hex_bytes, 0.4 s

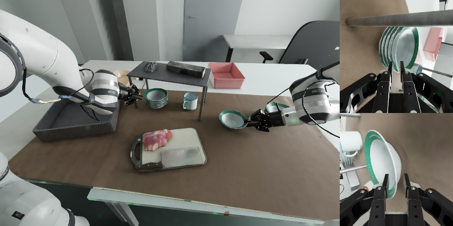R 419 577 577, -69 60 41, 52 80 -31, 29. L -191 494 732, 60 58 56, 43 -82 38, 17. Camera 623, -1 65 76, 100 2 0

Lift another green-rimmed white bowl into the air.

7FB7F37FE80D7FE7FCFFF65C8346CF824756864A7B
